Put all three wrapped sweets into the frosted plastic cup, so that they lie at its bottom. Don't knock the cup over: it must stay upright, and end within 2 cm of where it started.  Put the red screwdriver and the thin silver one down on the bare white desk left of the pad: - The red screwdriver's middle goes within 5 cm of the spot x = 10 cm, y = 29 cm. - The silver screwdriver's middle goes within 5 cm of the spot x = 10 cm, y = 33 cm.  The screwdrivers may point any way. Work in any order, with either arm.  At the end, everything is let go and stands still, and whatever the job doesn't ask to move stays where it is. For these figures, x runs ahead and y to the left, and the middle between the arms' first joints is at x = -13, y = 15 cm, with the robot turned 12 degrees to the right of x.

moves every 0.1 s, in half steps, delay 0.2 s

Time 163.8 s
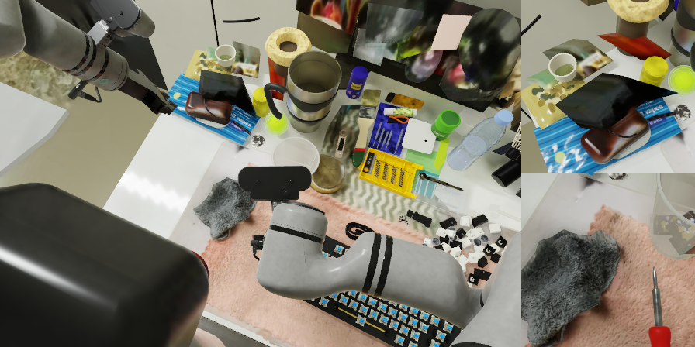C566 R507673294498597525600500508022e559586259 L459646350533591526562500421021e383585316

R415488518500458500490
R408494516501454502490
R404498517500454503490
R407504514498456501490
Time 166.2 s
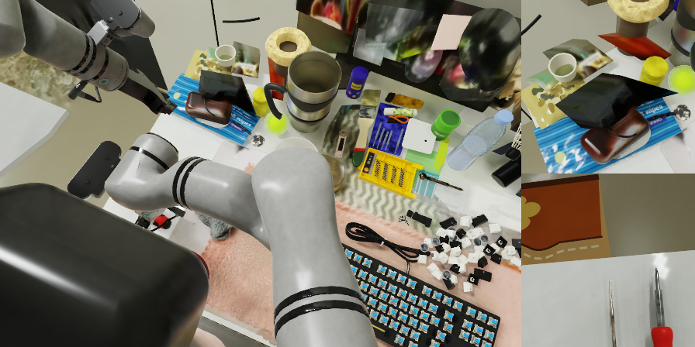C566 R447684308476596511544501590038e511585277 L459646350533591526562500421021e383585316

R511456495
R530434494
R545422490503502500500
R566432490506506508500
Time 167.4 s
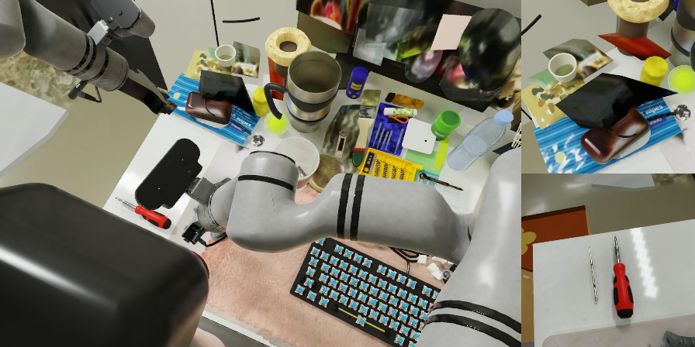C566 R474659299464591521552501585038e553572270 L459645350533591526562500421021e383585316

hold
hold
hold
hold
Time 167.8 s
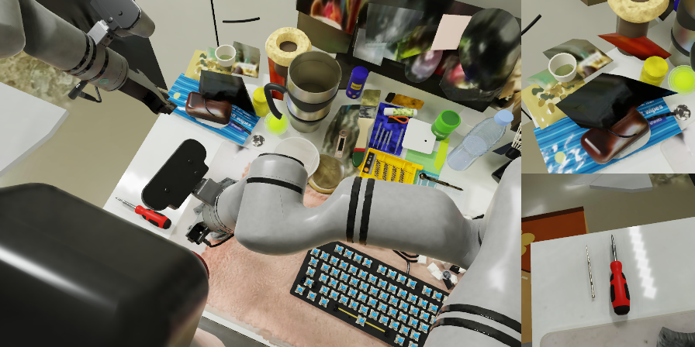C566 R475659299464591522552501585038e554572269 L459645350533591526562500421021e383585316

hold
hold
hold
hold
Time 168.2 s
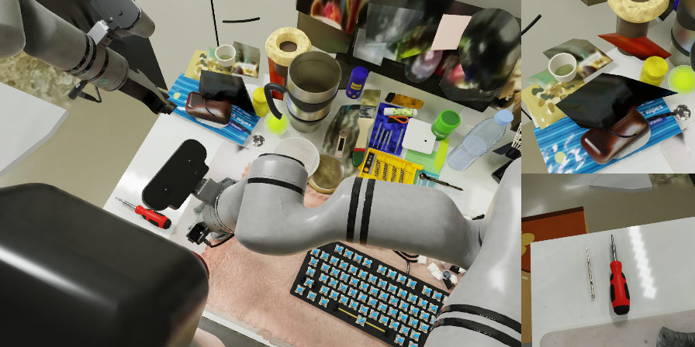C566 R475659299464591522552501585038e554572269 L459645350533591526562500421021e383585316

hold
hold
hold
hold
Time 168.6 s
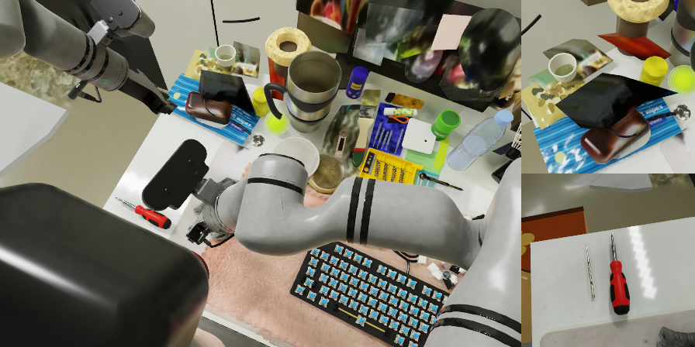C566 R475659299464591522552501585038e554572269 L459645350533591526562500421021e383585316

hold
hold
hold
hold
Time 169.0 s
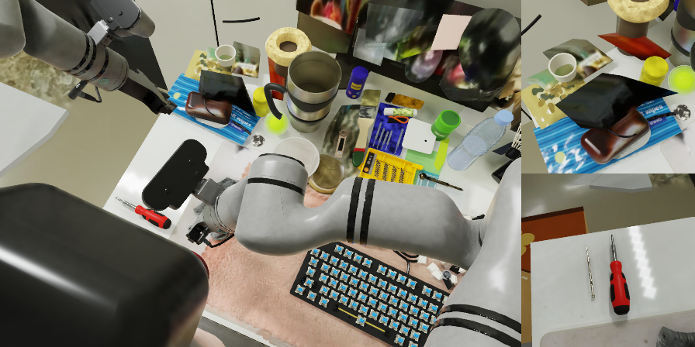C566 R475659299464591522552501585038e554572269 L459645350533591526562500421021e383585316

done
